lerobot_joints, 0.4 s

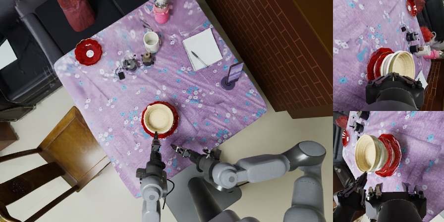R joints -42 40 -23 131 126 32 59, 399 -47 137, 57 34 -75, -61 -44 -66, 59. L joints 49 -70 0 -111 -107 5 -62, 510 -1 151, 64 -39 -66, 49 -46 74, 5. Camera 502 -59 1148, 7 -5 -100, -55 -84 0
{"right_j1.pos": -42.4, "right_j2.pos": 40.2, "right_j3.pos": -23.1, "right_j4.pos": 130.9, "right_j5.pos": 125.8, "right_j6.pos": 31.9, "right_j7.pos": 58.6, "right_grip.pos": 66, "left_j1.pos": 49.0, "left_j2.pos": -70.4, "left_j3.pos": 0.5, "left_j4.pos": -110.9, "left_j5.pos": -107.2, "left_j6.pos": 4.7, "left_j7.pos": -62.2, "left_grip.pos": 6}

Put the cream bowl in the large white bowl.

{"right_j1.pos": -42.4, "right_j2.pos": 40.2, "right_j3.pos": -23.1, "right_j4.pos": 130.9, "right_j5.pos": 125.8, "right_j6.pos": 31.9, "right_j7.pos": 58.6, "right_grip.pos": 67, "left_j1.pos": 48.9, "left_j2.pos": -70.2, "left_j3.pos": 0.7, "left_j4.pos": -110.4, "left_j5.pos": -107.0, "left_j6.pos": 5.1, "left_j7.pos": -62.0, "left_grip.pos": 23}
